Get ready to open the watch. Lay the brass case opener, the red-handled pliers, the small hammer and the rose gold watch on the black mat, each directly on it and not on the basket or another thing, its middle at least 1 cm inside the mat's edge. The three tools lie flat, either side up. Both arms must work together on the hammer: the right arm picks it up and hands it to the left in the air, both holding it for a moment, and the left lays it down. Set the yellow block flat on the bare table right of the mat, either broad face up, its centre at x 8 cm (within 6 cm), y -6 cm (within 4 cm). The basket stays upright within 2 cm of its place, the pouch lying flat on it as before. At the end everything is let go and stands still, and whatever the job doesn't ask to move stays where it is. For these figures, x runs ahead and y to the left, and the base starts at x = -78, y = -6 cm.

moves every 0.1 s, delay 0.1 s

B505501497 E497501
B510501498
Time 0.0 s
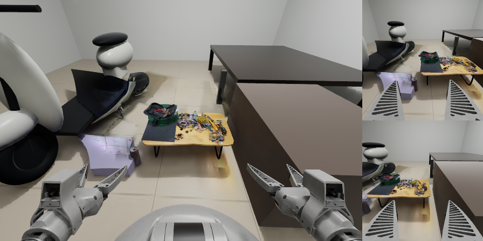C536 R574606327501536593600500499119e552565166 L438608327499538592600503500119e457564165 E500536

B515502499
B519503499
B521503499
B521504499
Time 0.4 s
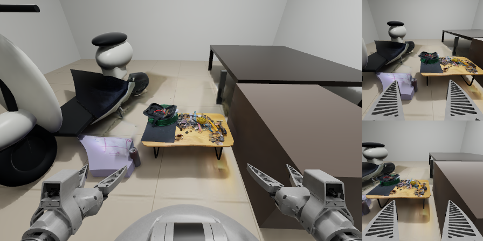C535 R578602332500536593600500500119e557561170 L441603331498538592600503501119e462560169 E500536

B521504499
B521504499
B521504499
B522504499
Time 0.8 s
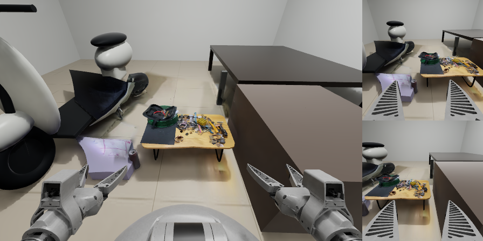C535 R575603332501536593600500498119e552562170 L439605333499538592600503500119e457561170 E500536

B522505499
B522505499
B522505499
B521504499
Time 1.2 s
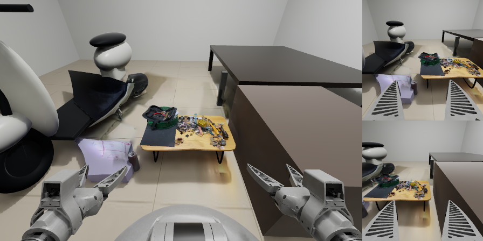C535 R572606330501536593600500499119e550565169 L436607331499538592600503500119e455564168 E500536

B521504499
B521504499
B521504499
B522505499
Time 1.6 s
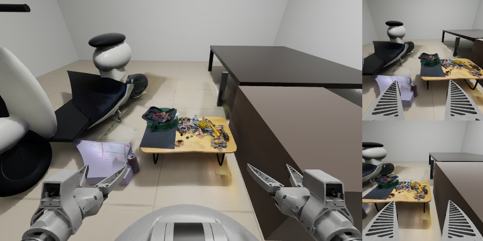C535 R573604329501536593600500498119e550563167 L437606330500538592600503499119e455562167 E500536

B522505499
B522505499
B522504499
B522504499
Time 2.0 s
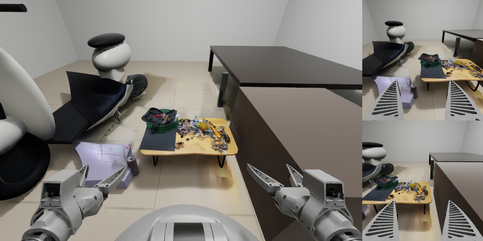C535 R573605331500536593600500500119e552564169 L437606330498538592600503501119e457563168 E500536

B521504499
B521504499
B521505499
B521505499
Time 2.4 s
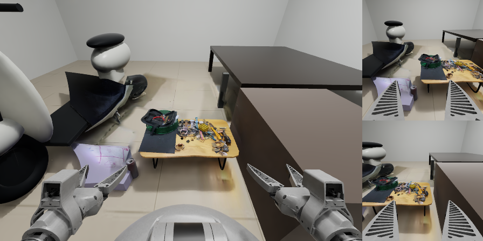C536 R574605328501536593600500498119e552564167 L438607329499538592600503500119e457564166 E500536

B522505499
B522504499
B522504499
B522504500
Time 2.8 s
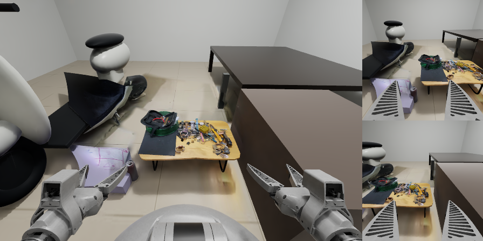C536 R570606330501536593600500499119e548565169 L434607331499538592600503500119e453564168 E500536

B521504499
B521505499
B521505499
B521505499
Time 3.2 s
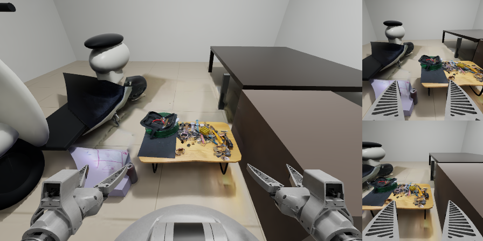C536 R574604331501536593600500499119e552563170 L438606331499538592600503500119e457562169 E500536

B522505499
B522504499
B522504499
B522504499
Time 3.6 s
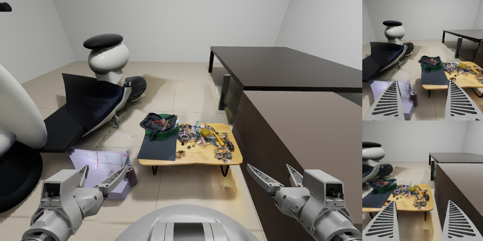C536 R573605328501536593600500499119e551564166 L437606327499538592600503500119e456563165 E500536

B521504499
B521505499
B521505499
B521505499
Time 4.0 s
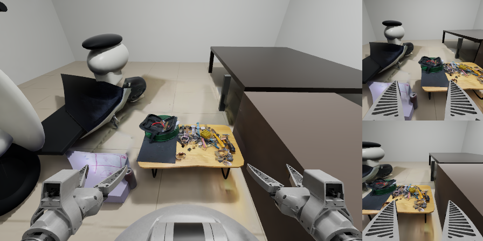C535 R570606331501536593600500499119e548565169 L434607330499538592600503500119e454564168 E500536

B522504499
B522504499
B522504499
B522504500
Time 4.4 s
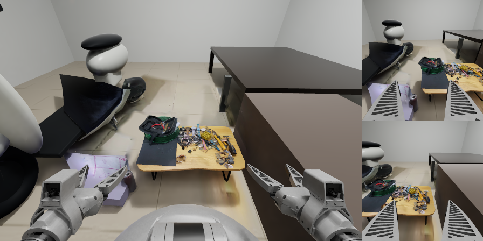C536 R574606330501536593600500499119e553565169 L438607330499538592600503500119e458564167 E500536

B521505500
B521505499
B521505499
B521504499
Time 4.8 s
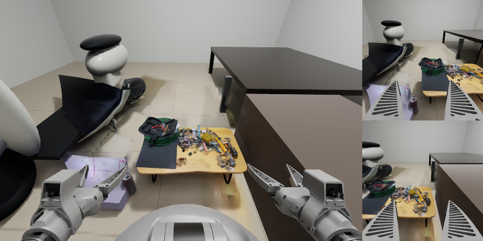C536 R574604329501536593600500498119e551563168 L437605330499538592600503499119e456562167 E500536

B522504499
B522504499
B522504499
B522505499
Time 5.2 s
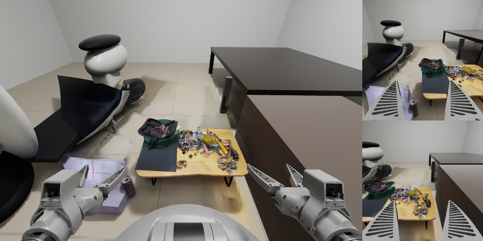C536 R574606330501536593600500498119e552565168 L438607331499538592600503500119e457564168 E500536

B521505499
B521505499
B521504499
B521504499
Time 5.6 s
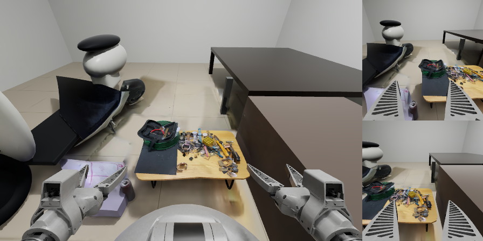C536 R574604329501536593600500499119e553563168 L438606329499538592600503500119e458562167 E500536

B522504499
B522504499
B522505499
B522505499
